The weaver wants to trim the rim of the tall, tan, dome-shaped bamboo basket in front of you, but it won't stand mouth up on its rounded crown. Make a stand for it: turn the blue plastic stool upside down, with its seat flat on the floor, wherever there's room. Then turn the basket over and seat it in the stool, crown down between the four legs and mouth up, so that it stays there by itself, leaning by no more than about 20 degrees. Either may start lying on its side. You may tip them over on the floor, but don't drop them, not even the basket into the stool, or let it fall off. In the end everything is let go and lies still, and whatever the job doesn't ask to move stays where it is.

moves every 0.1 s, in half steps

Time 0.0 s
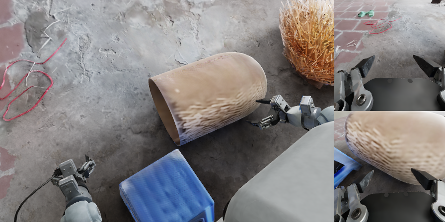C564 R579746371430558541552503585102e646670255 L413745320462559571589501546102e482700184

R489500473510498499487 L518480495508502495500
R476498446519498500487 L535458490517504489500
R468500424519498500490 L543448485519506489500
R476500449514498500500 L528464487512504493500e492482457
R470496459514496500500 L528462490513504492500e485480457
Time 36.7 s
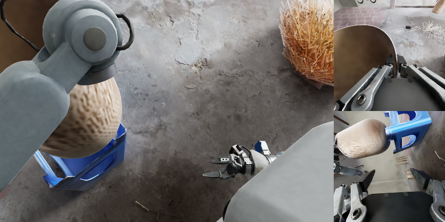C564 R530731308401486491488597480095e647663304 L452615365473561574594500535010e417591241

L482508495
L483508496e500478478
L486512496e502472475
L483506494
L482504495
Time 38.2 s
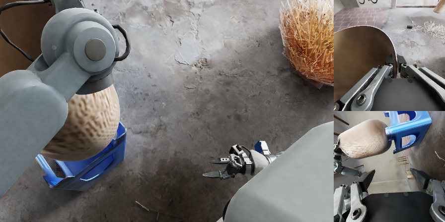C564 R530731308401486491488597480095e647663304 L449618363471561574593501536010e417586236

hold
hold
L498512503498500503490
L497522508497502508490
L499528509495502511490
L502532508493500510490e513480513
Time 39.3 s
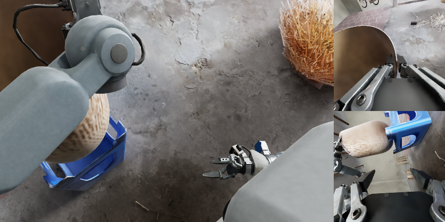C564 R530731308401486491488597480095e647663304 L448626366464560571593513535010e420583240

L499520502499500502490e507484500
L502516501
L503516502498500503490
L503512502
L502508501
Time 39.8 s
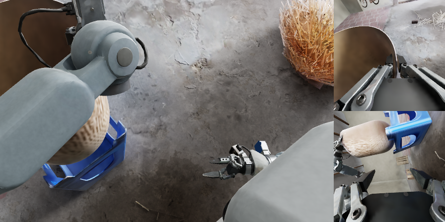C564 R530731308401486491488597480095e647663304 L448629367463561570592515535010e422581241

Le502492497
Le502492497
hold
hold
hold
L502522501
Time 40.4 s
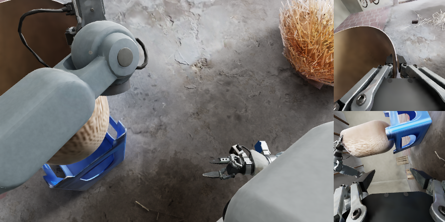C564 R530731308401486491488597480095e647663304 L448630367463560571592515536010e422581241

L502544501
L503560499496502502490
L504556498
L503534499
L501530498
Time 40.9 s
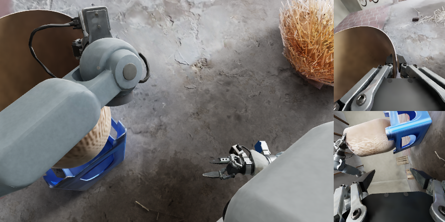C564 R530731308401486491488597480095e647663304 L448640367463561570592516535010e421584243

L501528498
L502530497
L501524498
L500520500
L501520498
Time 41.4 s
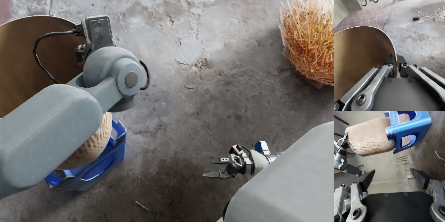C564 R530731308401486491488597480095e647663304 L448645367463561570592516535010e420586244

L503516499
L503514499
L503516499
L501518498
L501512498
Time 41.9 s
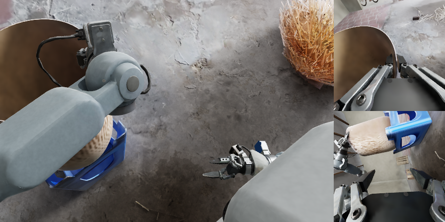C564 R530731308401486491488597480095e647663304 L448648367463561570592516535010e420588245

L501508498
L501506498
L501506498
L501504498
L501504498
L501504498
L501504498
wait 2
L501502498500500500535
L501502498500500500535
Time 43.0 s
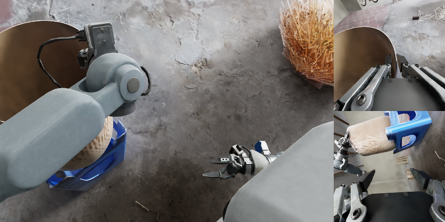C564 R530731308401486491488597480095e647663304 L449649367463561570592516535025e420588245

L500500500500500500529
L498500499500500500510
hold
hold
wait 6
L504480493
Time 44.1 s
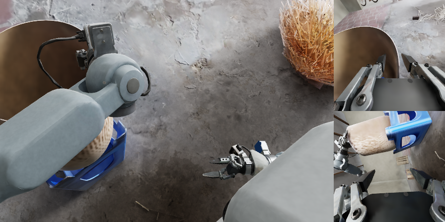C564 R530731308401486491488597480095e647663304 L448649367463561570592516535044e420588245

L510460485
L515434477
L520424473
L521416471
L522410469
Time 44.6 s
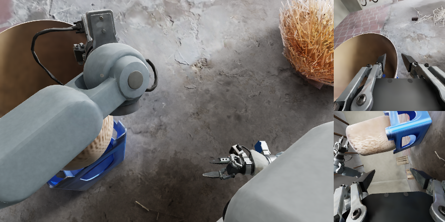C564 R530731308401486491488597480095e647663304 L452634360463562569592516535044e421581239

L514442483
L505474496
hold
hold
hold
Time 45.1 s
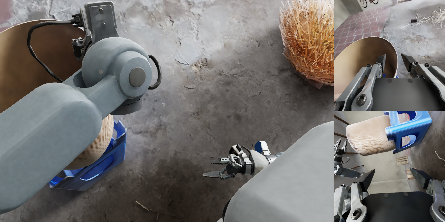C564 R530731308401486491488597480095e647663304 L454628358463561570592516534044e421578237

hold
hold
hold
hold
hold
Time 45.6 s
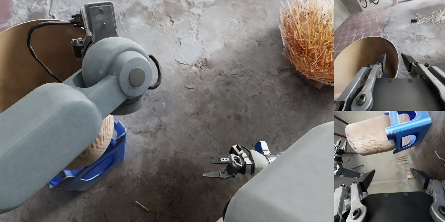C564 R530731308401486491488597480095e647663304 L453629358463561570592516535044e421578237

hold
hold
hold
hold
hold
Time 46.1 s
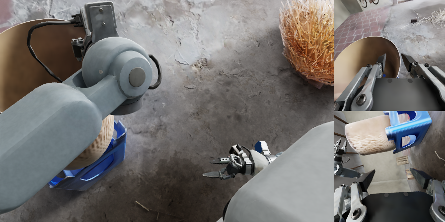C564 R530731308401486491488597480095e647663304 L454628358463561570592516535044e421578237

done
